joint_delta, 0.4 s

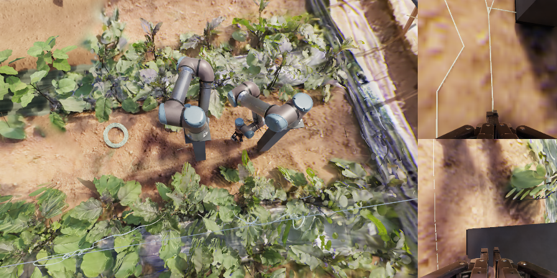R joints -109 15 116 -190 -111 -103, -120 -303 306, 57 17 -81, 82 -5 57, 9. L joints 297 36 83 -192 -90 298, -95 100 102, 25 12 -96, 97 -1 25, 1. Camera 475 -292 2102, -30 4 -95, 14 99 0

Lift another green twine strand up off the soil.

R500500500500500500499 L620496476470489621499
